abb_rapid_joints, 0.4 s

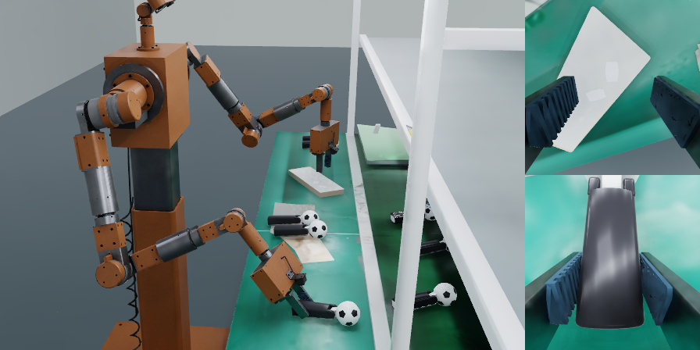R joints 104 -70 -95 -102 6 77 23, 488 -413 23, 63 -17 -76, -26 -97 0, 41. L joints -123 -75 107 -93 -26 119 5, 520 445 106, 0 -1 -100, -43 -90 1, 62. Camera 522 -1775 875, -10 93 -34, 99 11 0
T_ROB_R: MoveAbsJ [103.9,-70.3,-94.7,-102.5,6.5,76.5,22.6], vmax, fine, tool0;
T_ROB_R: g_MoveTo 41.3;
T_ROB_L: MoveAbsJ [-122.9,-74.5,107.4,-92.6,-26.0,119.2,5.1], vmax, fine, tool0;
T_ROB_L: g_MoveTo 61.6;

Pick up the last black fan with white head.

T_ROB_R: MoveAbsJ [104.5,-70.3,-94.5,-103.8,6.6,78.5,22.4], vmax, fine, tool0;
T_ROB_R: g_MoveTo 0.0;
T_ROB_L: MoveAbsJ [-122.8,-75.5,107.6,-93.4,-25.3,120.1,3.4], vmax, fine, tool0;
T_ROB_L: g_MoveTo 62.0;
